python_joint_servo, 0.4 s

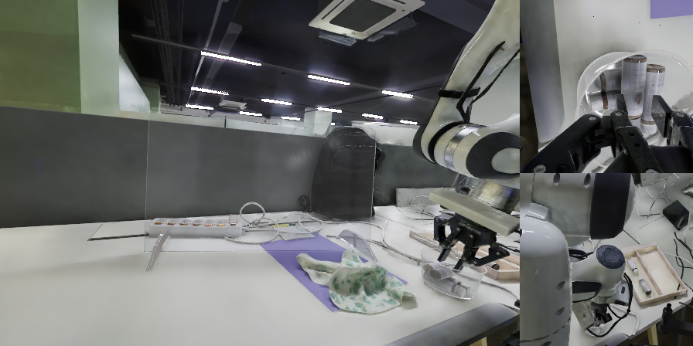R joints -59 19 19 -147 68 175 -17, 318 -315 67, 27 -1 -96, 96 -4 27, 31. Camera 51 318 308, 91 -39 -11, -39 -92 6
arm.servo_j([-1.025, 0.340, 0.323, -2.566, 1.182, 3.050, -0.303])
arm.gripper.move(0.031)

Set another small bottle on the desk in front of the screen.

arm.servo_j([-1.030, 0.364, 0.326, -2.550, 1.182, 3.057, -0.309])
